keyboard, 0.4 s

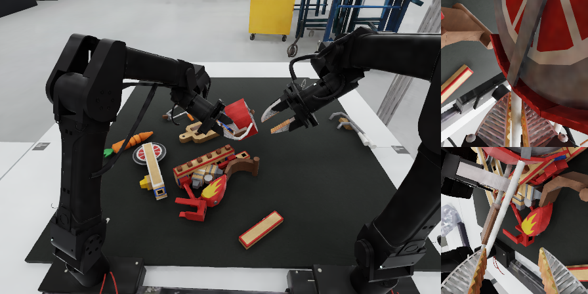R 124 340 480, -77 64 3, 64 77 -5, 39. L 34 401 520, 81 51 -30, 59 -73 36, 6. Camera 566, -1 66 76, 100 1 0

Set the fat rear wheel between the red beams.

R> a8 r4 w2 k13 e5 j6 x1 L> r1 x6
